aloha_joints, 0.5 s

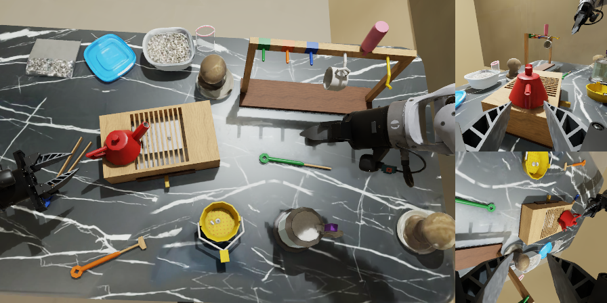R joints 32 -17 -46 -104 -54 -50 -12, 398 -176 253, 15 70 -70, -29 70 65, 40. L joints -77 33 97 -67 -57 -28 -72, 354 322 121, 53 -84 -14, -85 -53 1, 38. Camera 164 3 854, 30 -3 -95, 3 -100 4
[-1.342, 0.568, 1.693, -1.171, -1.002, -0.492, -1.264, 0.46, 0.557, -0.293, -0.804, -1.811, -0.941, -0.875, -0.213, 0.48]

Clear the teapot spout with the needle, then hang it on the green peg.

[-1.342, 0.567, 1.693, -1.171, -1.003, -0.493, -1.263, 0.46, 0.582, -0.584, -0.870, -1.705, -1.258, -0.909, -0.548, 0.48]
